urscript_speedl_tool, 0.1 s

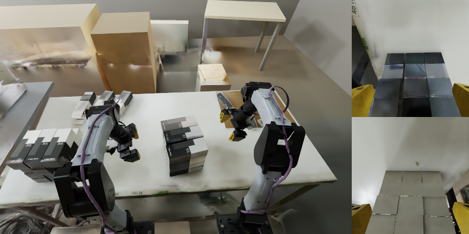R 230 631 466, -41 91 -4, 22 5 -97, 93. L -171 628 374, 39 92 8, -21 0 98, 93. Camera 810, -1 76 65, 100 1 0

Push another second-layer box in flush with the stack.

speedl(in_tool([0.000, 0.000, 0.000, 0.00, 0.00, 0.00]), a=5) # right
rq_move(1) # right
speedl(in_tool([-0.007, -0.025, 0.014, -0.28, 0.15, 0.19]), a=5) # left
rq_move(26) # left
